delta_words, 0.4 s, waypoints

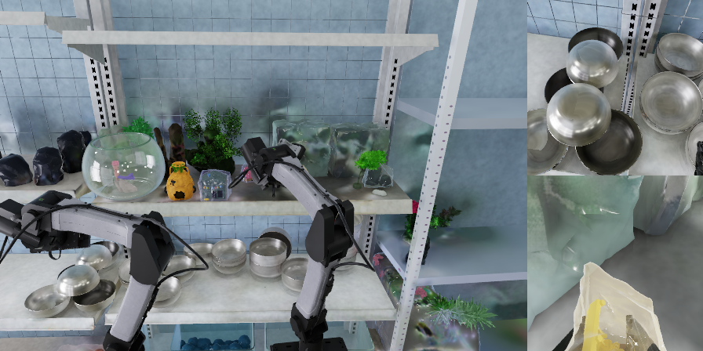R 115 436 1043, 63 32 70, 74 1 -67, 20. L -510 535 846, -11 55 83, 99 -3 16, 94. Camera 833, 0 38 92, 100 -1 0

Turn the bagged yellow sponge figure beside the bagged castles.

R right 4 near 4 tipnear 1 cw 1 tipright 1 close 6 L right 0 open 1
